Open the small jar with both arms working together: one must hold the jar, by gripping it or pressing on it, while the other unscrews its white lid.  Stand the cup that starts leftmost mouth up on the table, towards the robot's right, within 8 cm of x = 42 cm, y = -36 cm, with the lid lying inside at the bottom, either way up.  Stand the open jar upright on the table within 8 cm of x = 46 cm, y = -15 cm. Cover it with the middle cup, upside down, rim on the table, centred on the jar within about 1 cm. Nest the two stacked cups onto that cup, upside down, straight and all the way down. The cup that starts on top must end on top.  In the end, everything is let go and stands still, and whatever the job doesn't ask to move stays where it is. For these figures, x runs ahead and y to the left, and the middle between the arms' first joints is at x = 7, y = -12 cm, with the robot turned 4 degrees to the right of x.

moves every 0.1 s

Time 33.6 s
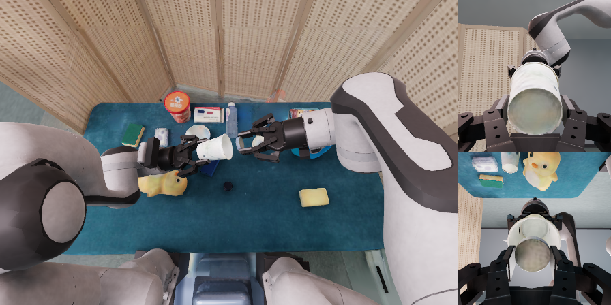C568 R513623306409542500500500400037e551551197 L489634306590457501501500400052e432557252

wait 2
R488505499500500499490
R475510498500500498490
R470513498
R470515498
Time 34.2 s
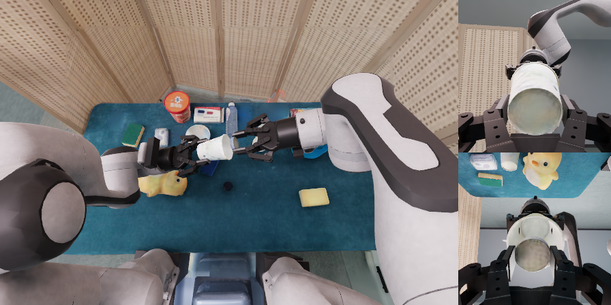C568 R508624306409542500501501400037e551551197 L489634306590457501501500400052e432557252

R480513497
R490510498
R496507499
R498505499
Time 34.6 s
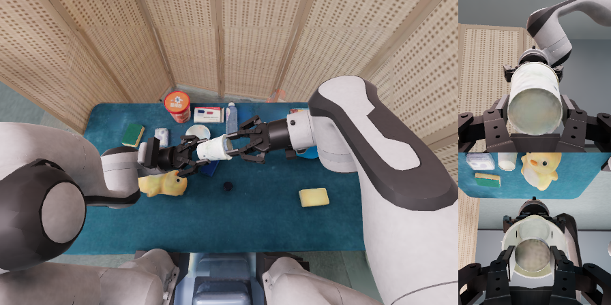C568 R504626306410543499501501400037e550551197 L489634306590457501501500400052e432557252

R498505499499501499514
R498505499499501499509
R498504498499501499509
R498503499
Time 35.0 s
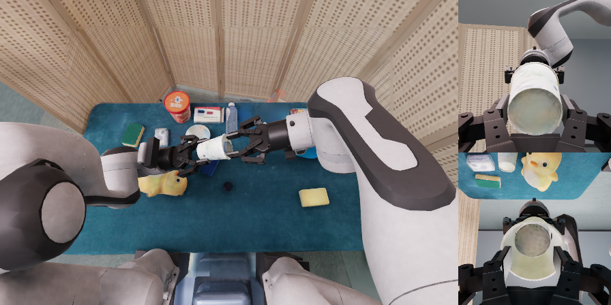C568 R504626306410543499501500400046e550551197 L489634306590457501502500400052e432557252

R498501499
R499501499
R509496499
R519491499
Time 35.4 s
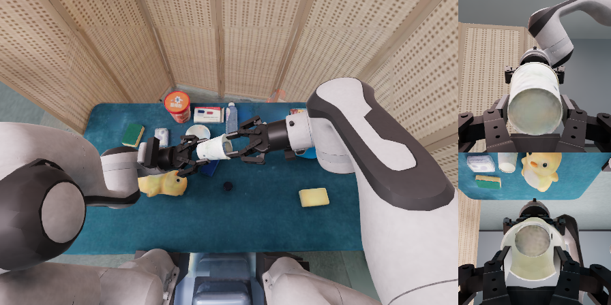C568 R504627306410543500500500400046e550551197 L489634306591458502502500400052e432557252

R521490505
R522489510
R516490515498495499500
R510493518496490499500
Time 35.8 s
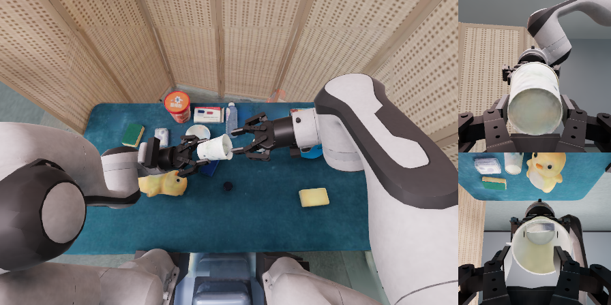C568 R508625309410544501499500400046e551551199 L489634306591458501501500400052e432557252

R506496521494485500500
R505499525492483501500
R496505519493486501500
R488510512495490501500
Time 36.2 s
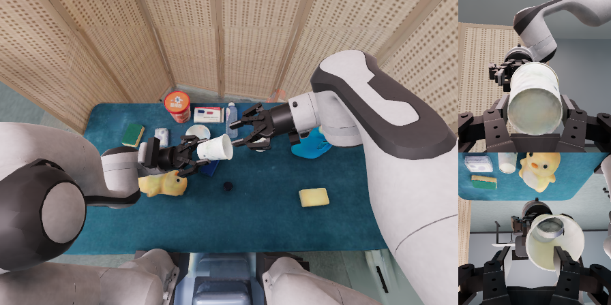C568 R506625314410543490509496400046e554550210 L489634306591458501501500400052e432557252

R480513503496493500500
R476513496498495500500
R484508498499497499500
R493503501
